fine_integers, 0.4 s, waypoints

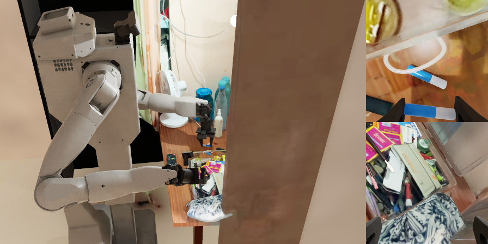R 379 -342 216, 66 48 -58, 74 -51 43, 88. L 495 88 48, 2 -24 -97, -93 35 -11, 47. Camera 144 -1528 1330, 11 82 -56, 99 -13 0
37860,-34163,21560,-22958,-15323,-14267,8816,49527,8821,4790,16926,-24835,3225,4701

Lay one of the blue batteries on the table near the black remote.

37861,-34172,21553,-22968,-15300,-14259,8932,41936,-3063,9609,12743,-23718,3081,95
